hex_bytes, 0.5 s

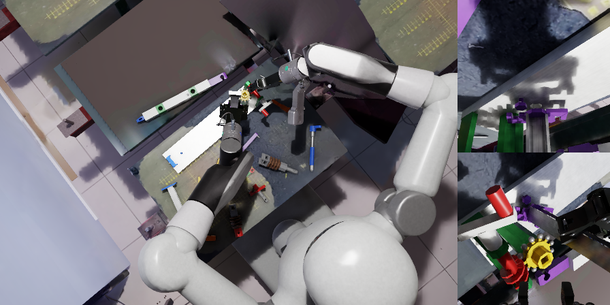R 88 1177 298, -56 83 -8, -79 -56 -23, 29. L 19 1220 255, 5 71 71, -100 0 7, 24. Camera 1302, 0 100 8, 100 0 0

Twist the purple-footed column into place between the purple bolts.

80080080080080080096A84E8008517FA7FF807FFF
